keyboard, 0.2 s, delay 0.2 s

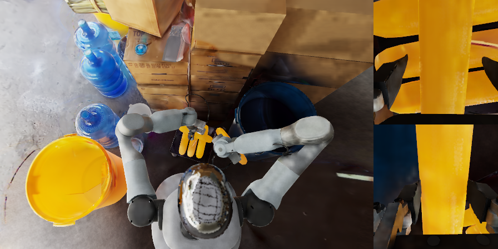R 252 1149 241, 30 93 22, -75 37 -54, 47. L 48 1310 355, 16 99 -7, -40 0 -92, 82. Camera 1565, -1 95 31, 100 1 0

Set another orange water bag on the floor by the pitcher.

R> x45 L> x1
